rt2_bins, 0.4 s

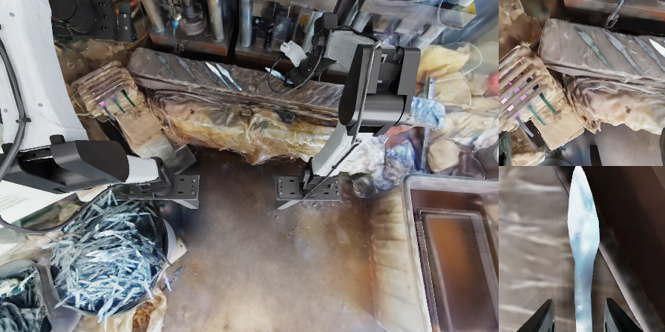R 366 -176 579, 26 35 -90, 79 -61 -1, 34. L 273 278 831, 50 2 -87, 1 -100 -1, 98. Camera -136 -4 1216, 29 -5 -96, 0 -100 5

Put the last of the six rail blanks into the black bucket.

0 128 128 126 128 128 128 166 128 128 128 128 128 128 0
